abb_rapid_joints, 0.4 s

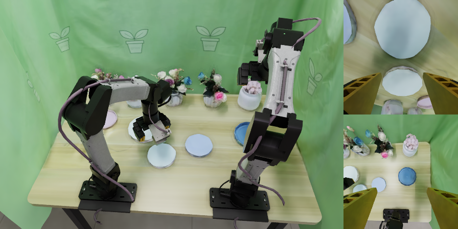R joints -13 77 97 -83 -6 -12, 274 -275 302, 47 1 -88, 1 -100 0, 94. L joints -32 90 59 -59 0 114, 224 93 67, 1 0 -100, -57 82 -1, 81. Camera -392 -39 823, 69 6 -72, 7 -100 -2
T_ROB_R: MoveAbsJ [-12.9,76.9,97.2,-83.4,-6.0,-11.8], vmax, fine, tool0;
T_ROB_R: g_MoveTo 94.0;
T_ROB_L: MoveAbsJ [-31.9,89.8,59.2,-59.4,0.3,113.8], vmax, fine, tool0;
T_ROB_L: g_MoveTo 81.2;

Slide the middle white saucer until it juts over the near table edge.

T_ROB_L: MoveAbsJ [-33.4,90.4,58.2,-58.6,-0.1,116.1], vmax, fine, tool0;
T_ROB_L: g_MoveTo 80.5;
